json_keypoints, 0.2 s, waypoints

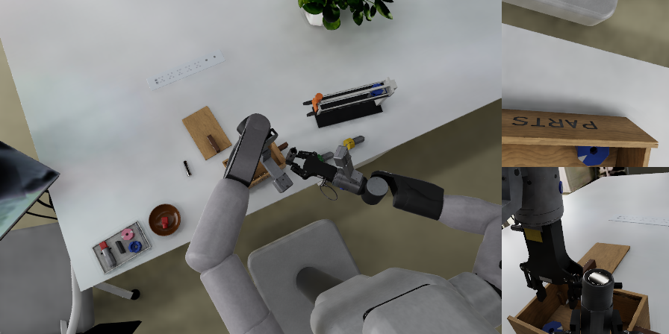R 448 -44 156, 74 65 -18, 61 -76 -23, 25. L 501 89 86, -4 17 -99, -27 95 17, 48. Camera 283 172 1120, 20 -9 -98, -41 -91 0
{"right": {"points": [359.5, -121.5, 177.9, 434.8, -26.9, 161.3, 462.1, -61.0, 150.9]}, "left": {"points": [505.6, 68.7, 203.9, 491.8, 120.9, 91.5, 509.8, 56.8, 79.9]}}

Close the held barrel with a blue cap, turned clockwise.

{"right": {"points": [359.6, -121.5, 177.7, 438.9, -31.8, 159.7, 458.3, -56.2, 152.2]}, "left": {"points": [488.9, 71.3, 177.0, 474.6, 123.9, 64.9, 492.3, 59.1, 52.9]}}
